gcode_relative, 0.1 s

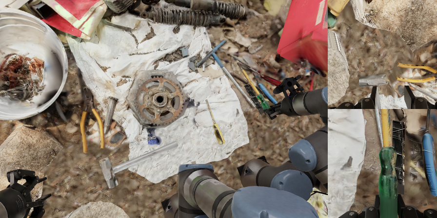R 256 -284 89, 0 0 -100, 18 -98 0, 26. L 306 531 249, 0 -26 -96, 100 -8 2, 42. Camera 365 302 899, 5 -22 -98, -34 -92 19

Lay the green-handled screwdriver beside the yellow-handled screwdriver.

T1 G91 G1 X-3.5 Y14.5 Z-4.7 A0.0 B0.3 C-1.4 S0.0
T2 G91 G1 X0.0 Y0.0 Z0.0 A0.0 B0.0 C0.0 S42.1
